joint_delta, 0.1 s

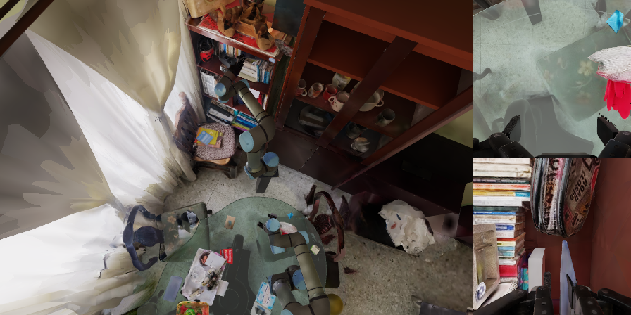R joints 26 -79 88 -190 -150 -270, 89 -1010 637, -67 -74 1, 1 1 100, 21. L joints 8 -107 127 -111 -90 213, 136 62 186, 0 0 -100, -85 53 0, 88. Camera 366 152 2058, -6 -32 -94, -98 19 0

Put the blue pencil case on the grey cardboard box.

R488511490490504494479
